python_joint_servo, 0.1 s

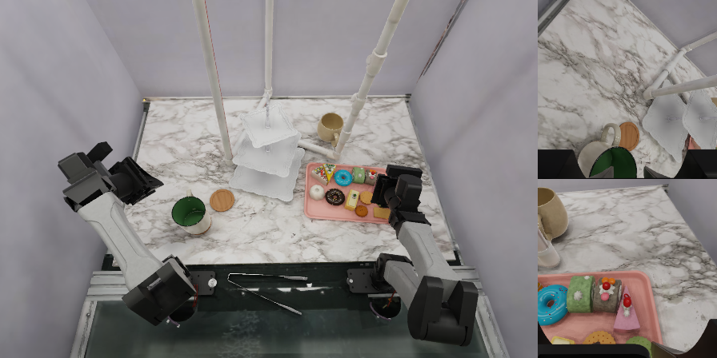R joints -9 52 20 -3 1 0, 268 -350 69, 80 -14 -58, -17 -99 0, 55. L joints 40 61 69 -70 38 -2, 211 344 243, 68 -23 -69, 31 -77 56, 32. Camera -167 42 961, 49 -1 -87, -1 -100 0
right.servo_j([-0.159, 0.914, 0.346, -0.047, 0.012, 0.006])
right.gripper.move(0.055)
left.servo_j([0.700, 1.064, 1.213, -1.219, 0.663, -0.038])
left.gripper.move(0.032)

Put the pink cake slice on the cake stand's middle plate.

right.servo_j([-0.177, 1.073, 0.322, 0.115, -0.032, -0.019])
